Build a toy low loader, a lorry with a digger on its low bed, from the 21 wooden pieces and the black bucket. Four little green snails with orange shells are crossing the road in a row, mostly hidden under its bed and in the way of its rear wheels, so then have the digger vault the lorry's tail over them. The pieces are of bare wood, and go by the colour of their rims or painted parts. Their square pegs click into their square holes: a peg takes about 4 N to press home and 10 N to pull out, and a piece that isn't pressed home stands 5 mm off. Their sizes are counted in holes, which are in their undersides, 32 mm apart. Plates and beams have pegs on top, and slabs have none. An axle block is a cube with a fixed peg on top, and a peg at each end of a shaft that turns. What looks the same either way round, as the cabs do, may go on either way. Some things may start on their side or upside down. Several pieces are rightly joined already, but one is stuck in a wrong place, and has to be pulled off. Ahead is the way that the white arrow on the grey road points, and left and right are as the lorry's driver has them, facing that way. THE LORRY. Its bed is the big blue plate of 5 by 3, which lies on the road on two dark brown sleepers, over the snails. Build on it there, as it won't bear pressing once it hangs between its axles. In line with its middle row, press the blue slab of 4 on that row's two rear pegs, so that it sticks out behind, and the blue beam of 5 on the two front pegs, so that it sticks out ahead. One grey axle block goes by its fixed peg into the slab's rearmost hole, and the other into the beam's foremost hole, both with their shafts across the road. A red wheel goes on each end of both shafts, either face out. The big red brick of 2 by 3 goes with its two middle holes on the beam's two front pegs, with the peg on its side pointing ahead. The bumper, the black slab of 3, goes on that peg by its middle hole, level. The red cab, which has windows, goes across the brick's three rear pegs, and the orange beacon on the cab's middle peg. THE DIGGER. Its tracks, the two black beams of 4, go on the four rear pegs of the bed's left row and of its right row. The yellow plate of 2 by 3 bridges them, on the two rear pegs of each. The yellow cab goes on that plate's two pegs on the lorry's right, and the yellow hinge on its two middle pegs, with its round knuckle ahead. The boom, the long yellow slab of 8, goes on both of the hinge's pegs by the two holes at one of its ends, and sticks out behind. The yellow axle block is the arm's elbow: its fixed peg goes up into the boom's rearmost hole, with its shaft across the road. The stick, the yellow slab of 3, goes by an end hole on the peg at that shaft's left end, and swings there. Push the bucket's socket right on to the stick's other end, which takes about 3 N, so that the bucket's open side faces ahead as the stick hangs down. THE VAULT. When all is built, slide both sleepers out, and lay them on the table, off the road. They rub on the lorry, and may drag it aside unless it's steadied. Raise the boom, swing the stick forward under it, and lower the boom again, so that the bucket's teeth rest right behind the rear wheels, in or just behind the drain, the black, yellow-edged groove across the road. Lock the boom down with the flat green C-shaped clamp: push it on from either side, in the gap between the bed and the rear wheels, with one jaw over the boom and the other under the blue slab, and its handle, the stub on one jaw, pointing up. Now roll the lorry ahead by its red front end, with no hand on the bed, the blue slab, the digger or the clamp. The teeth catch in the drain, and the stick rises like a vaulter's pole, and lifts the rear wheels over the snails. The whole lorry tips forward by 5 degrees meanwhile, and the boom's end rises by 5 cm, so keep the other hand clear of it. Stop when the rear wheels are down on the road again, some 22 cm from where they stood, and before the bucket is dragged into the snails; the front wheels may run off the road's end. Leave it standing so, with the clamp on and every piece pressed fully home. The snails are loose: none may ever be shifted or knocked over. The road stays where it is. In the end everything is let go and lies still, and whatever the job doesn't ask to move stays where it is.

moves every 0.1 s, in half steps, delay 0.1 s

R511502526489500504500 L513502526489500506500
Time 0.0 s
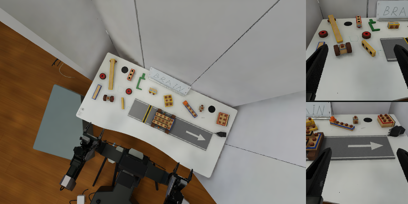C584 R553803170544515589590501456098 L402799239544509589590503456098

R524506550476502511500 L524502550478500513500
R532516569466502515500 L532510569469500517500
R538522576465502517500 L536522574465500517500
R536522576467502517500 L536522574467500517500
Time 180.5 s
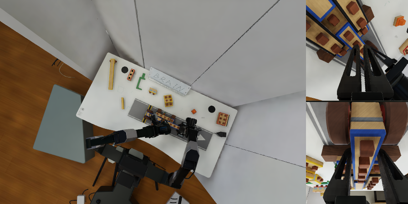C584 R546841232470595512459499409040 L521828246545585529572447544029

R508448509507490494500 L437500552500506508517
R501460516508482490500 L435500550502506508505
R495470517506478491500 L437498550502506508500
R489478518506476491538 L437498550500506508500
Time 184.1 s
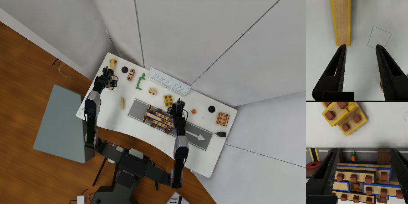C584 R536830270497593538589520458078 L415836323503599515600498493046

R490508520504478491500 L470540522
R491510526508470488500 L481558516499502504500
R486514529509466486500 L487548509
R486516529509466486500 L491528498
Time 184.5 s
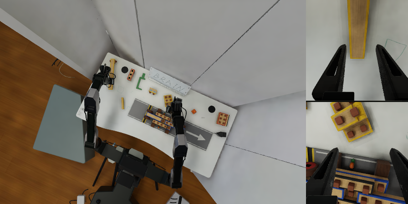C584 R534831274496591542596515476078 L412843325502599514600500492046

R486516529509466486500 L496510499
R488518529507466486500 L496504503
R486520531507466486500 L496502503
R486524529507466486500 L496504501
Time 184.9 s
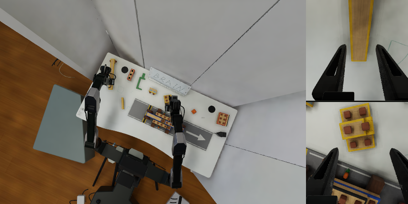C584 R532832281495588548600505500078 L412844325501599513600500492046

R489520518504478491500
R494524509501490496500 L496502501
R495522507 L496502501
R495522505 L496504501
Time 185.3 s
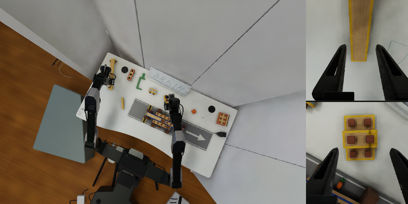C584 R531835284494586551600501509078 L412844325501599514600500492046

R496524503498496498500 L496504501
R496522503498494498500 L496502501
R497520505 L496502501
R497518505500496498500
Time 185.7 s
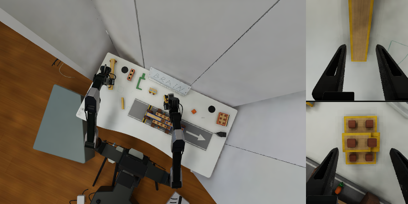C584 R531839285494586550599501511078 L412844325501599514600500492046

R498516502
R498510498
R499506496
R499504496
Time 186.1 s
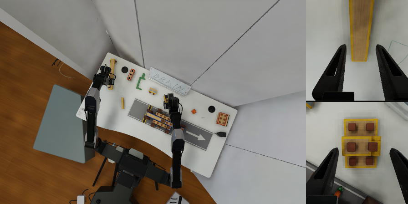C584 R531840286494586551599500512078 L411844325501599514600500492046

R500504498
hold
R499504496
R499504496
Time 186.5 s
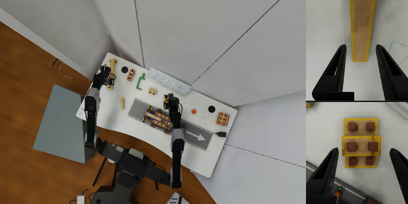C584 R531841286494586550599500512078 L411844325501599514600500492046

hold
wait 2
R496522501498496500500 L502518512
R491542506 L502534522498500498500
R493552507 L503548516
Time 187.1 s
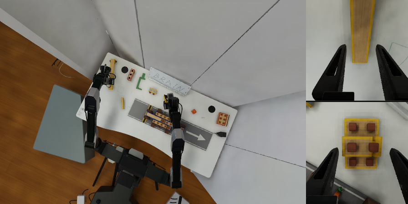C584 R530842287493586551599500514078 L412845327501599515600500492046

R497556505 L501556504
R499544506 L502546498
R501534506 L504532499
R501518504498500500460 L504518499500500500460
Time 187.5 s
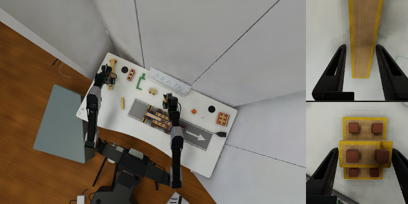C584 R530851288493587549599500514078 L411853328501599514600500492046

R500506502498500500460 L504508497500500500460
R500502502500500500460 L502502498498500500468
R502500502500500500460 L502502498498500498470
R502500502500500500460 L502502498500500498470
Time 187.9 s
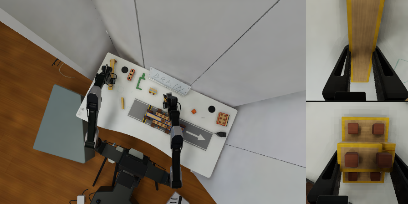C584 R529852288493587549599500514063 L411854328501599514600500492031

R502500500500500500460 L502504498500500500470
R502490500 L504492497
R500480500 L502482500
R501464494 L502464500
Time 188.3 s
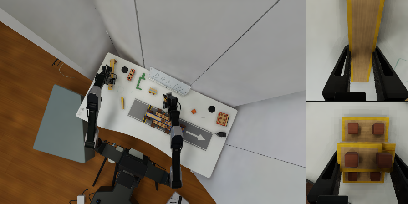C584 R529852288493588548599500514063 L411853328501599512600500492031

R500448492 L503450504
R499452496 L503462505
R498468502 L504476507
R498486502 L503490504
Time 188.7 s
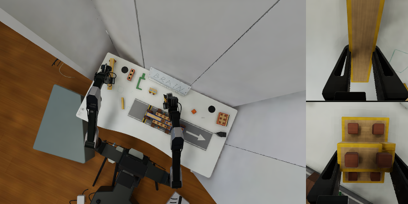C584 R530845287493587549599500514063 L411848328501599512600500492031

L501494504
L503494504
L503494504
L502496502
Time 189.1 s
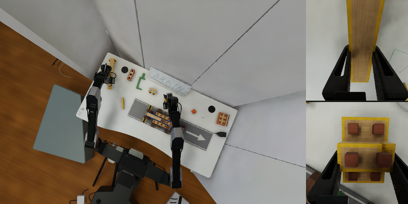C584 R529845286493587548599500514063 L411848328501599512600500492031

L502496502
L502496502
L502496502
L502496502
L502496502
L503494504
L503494504
L502496502
L500496502
hold
L502496502
hold
L502496502
L502496502
L502496502
L502496502
hold
L502496502
R496470493500504500490 L514476489499494496490
R491440486500508500490 L526456476498486492490
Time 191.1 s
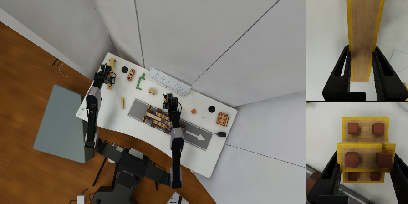C584 R529845286493588547599501513063 L411847327501599512600500494031

R481420475504512499490 L537452470500480488490
R476416472506514499490 L542458467502480487490
R474422460504514499490 L540466465500480490490
R483450477502508500490 L526476476501490494490
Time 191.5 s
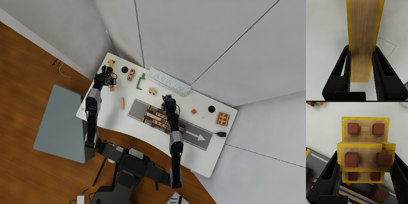C584 R525832280498587549600500503063 L418841321506599510599493510031

R481458469502512500490 L526474478500490492490
R475462458502522500490 L531474471500482490490
R464456444500522500490 L536472464498480490490
R473460467504510501490 L528476476500490492490
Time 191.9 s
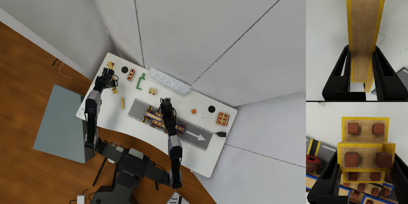C584 R520826272505588548599500490063 L422838316510599509597488521031

R478466464504512499490 L528476478500488492490
R476474452502522500490 L529476472500480490490
R459474437500524500490 L538474464500480488490
R455484438502522500490 L543468461500480488490
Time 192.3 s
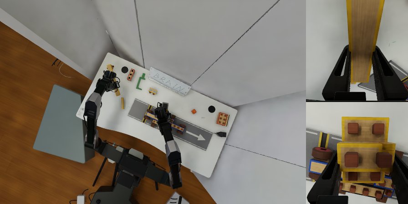C584 R514820264511587548597501476063 L428835311515598510593483534031

R461500437502524500490 L543464459500478488490
R468510445500520498490 L538468464500482490490
R475534458498514498490 L541466459500480488490
R483556469500512498490 L546466454499474484490
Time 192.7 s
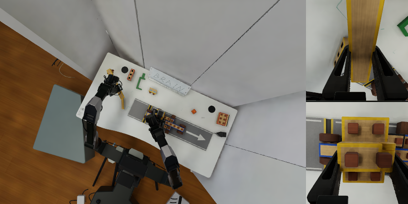C584 R508822254518586547592502462063 L435830304520597511584477549031

R492552479498506498490 L537472462500484488490
R500536488 L534470467500486490490
R504522501 L532472469500482490490
R507514503 L532476467500484490490
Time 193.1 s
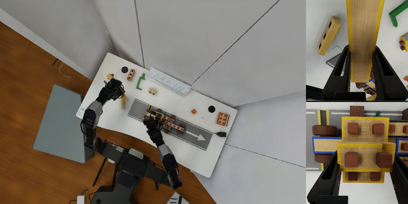C584 R506829251520587546591501459063 L441826297525596512574473562031

R507512503 L525480474500490492490
R508510500 L518482480501492494490
R507508503 L517484482501490496490
R504506501 L517486482501492496490
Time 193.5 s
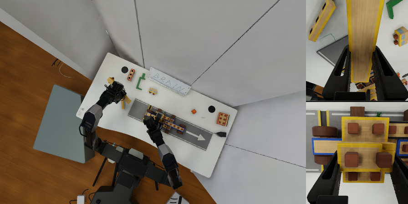C584 R507830251520586546591501459063 L445823293528595514567470568031

R504506501 L516488487501494496490
R504504501 L512490487499494496490
R504504501 L512490487499494496490
R504504501 L512490487499494496490
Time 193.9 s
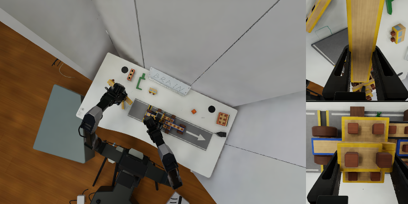C584 R507830251520586546591501459063 L447822291529594514563469571031

R504506501 L510492490
R504504501 L507494494
R504504501 L504496497
R504504501
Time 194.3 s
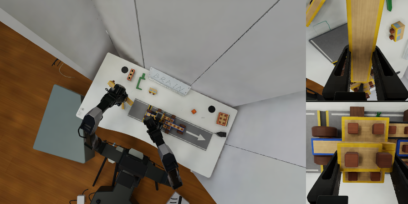C584 R507830251520586546591501459063 L448821289530594515562469572031

R504504501
R502504502
R502504502
hold
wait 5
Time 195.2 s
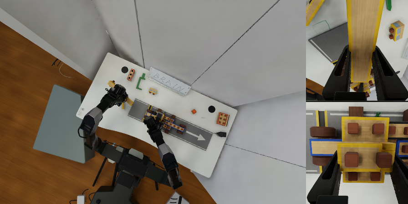C584 R507830251520587546591500459063 L449821289530594515562469572031

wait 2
R500506500
R500512500
R500514500498500500490
R500510500
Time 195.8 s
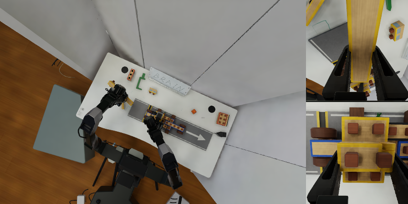C584 R507831251520587546591501459063 L449821289530594515562469572031

R500504500
hold
hold
hold
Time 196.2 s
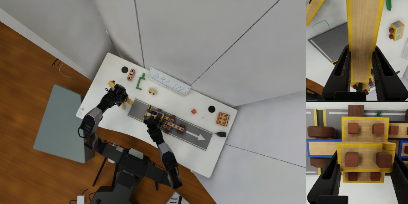C584 R507833251520587545591500459063 L449821289530594515562469572031

R500494500
R500490502
R498494502
R498500500
R500504500
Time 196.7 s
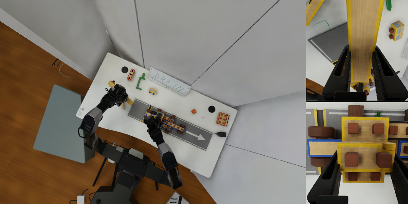C584 R507832251520587545591500459063 L449821289530594515562469572031

hold
R500506498
R500506498
R500510500
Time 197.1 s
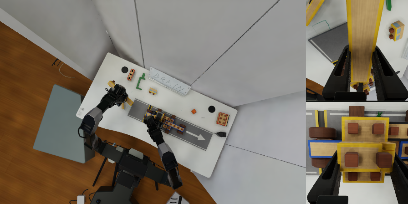C584 R507832251520587545591500459063 L449821289530594515562469572031

R500514500
R503538483490498500490
R505560466479496498490
R505560466479498496490
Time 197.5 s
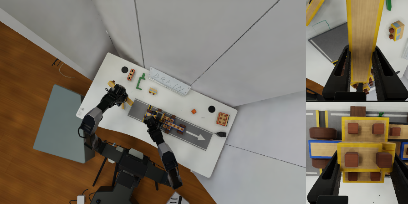C584 R507833252518587546592502460063 L449821289530594515562469572031

R508578449470496494490
R511596434462496491490
R511598433460496492490
R511596434462496491490
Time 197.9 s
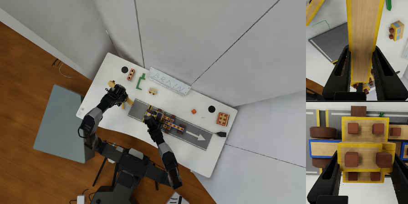C584 R507833252518587546592502461063 L449821289530594515562469572031

R511594434462496493490
R511582445468498492490
R512574447470498492490
R508556460478498492490
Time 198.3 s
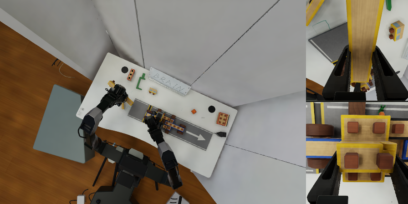C584 R507837250518589542592500461063 L449821289530594515562469572031

R503534477487498495490
R503522487493500495490
R502508498499502496490
R501510496
R501512494
R503512495
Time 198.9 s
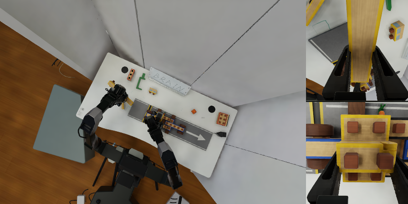C584 R507837250518589542592500460063 L449821289530594515562469572031

R503512495
R503512495
R501512494
R501512494
R503512493
R503512493
R503512493
R500500498500500500490
R495490505500500502490
R496492503500500502514 L522502487
R496494501500498502509 L543502473498498500490
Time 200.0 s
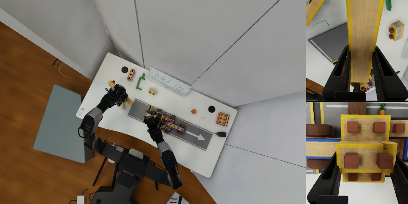C584 R506836250518589542592500460068 L450821288530594516561469573031

R494470493502498502507 L563502459496500501490
R491446487 L567504456
R490438490 L556504466498502502490
R489430496511490502500 L556506464496500503490
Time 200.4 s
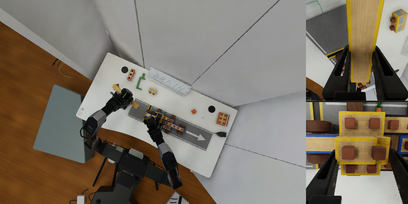C584 R506829248518589542592500461072 L462820281529594515560470574031

R493430497515480501500 L561506461
R495438497513480502500 L556506464496502501490
R498442498516478501500 L558508464495502503490
R498448498518474500500 L560508463495498503490
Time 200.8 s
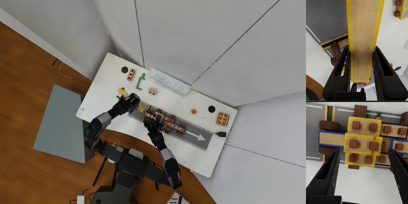C584 R506820249513585551596501473072 L470820276528595514559472576031

R501464496513482502500 L549508472
R502462498515480501473 L547510468
R500462500518470500473 L549508470497498505490
R504466497520468500484 L558506464
